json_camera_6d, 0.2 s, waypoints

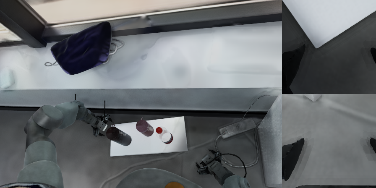R 325 329 1176, -20 -17 97, 73 -68 3, 92. L -201 221 1398, 48 45 75, -53 83 -17, 92. Camera 1260, -31 -37 -88
{"right": {"position": [0.325, 0.329, 1.176], "rotation": [-0.657, -0.710, -0.254, 0.728, -0.685, 0.030], "gripper": 0.092}, "left": {"position": [-0.201, 0.221, 1.398], "rotation": [0.700, 0.316, -0.640, -0.527, 0.833, -0.165], "gripper": 0.092}}

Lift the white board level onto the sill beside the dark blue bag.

{"right": {"position": [0.326, 0.328, 1.177], "rotation": [-0.657, -0.709, -0.256, 0.728, -0.685, 0.030], "gripper": 0.092}, "left": {"position": [-0.161, 0.232, 1.386], "rotation": [0.708, 0.323, -0.627, -0.523, 0.837, -0.159], "gripper": 0.092}}
